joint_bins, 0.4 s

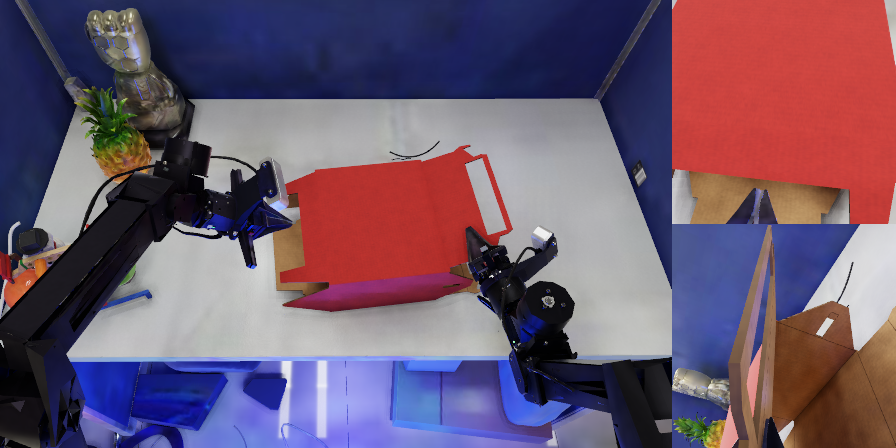R joints 2 90 20 68 -12 66, 397 -250 144, 97 25 -8, 3 -42 -91, 2. L joints -17 112 95 -39 45 51, 425 47 168, 14 -79 -59, -99 -16 -2, 0. Camera 4 -4 846, 52 -4 -85, -7 -100 0

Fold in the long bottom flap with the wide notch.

128 128 128 128 129 128 0 128 144 144 122 131 135 0
